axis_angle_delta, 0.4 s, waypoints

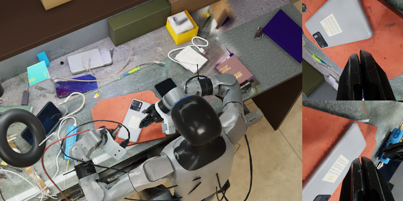R 209 79 65, 4 75 -66, -13 66 74, 0. L 231 175 66, 28 -54 -79, -13 80 -59, 0. Camera -350 347 1431, 41 -22 -88, -48 -88 0

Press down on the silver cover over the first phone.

right position: -0.3 1.8 -0.2; rotation: -0.31 -0.60 0.74 10.9
left position: -0.1 -0.5 -0.3; rotation: 0.50 -0.32 -0.81 8.8
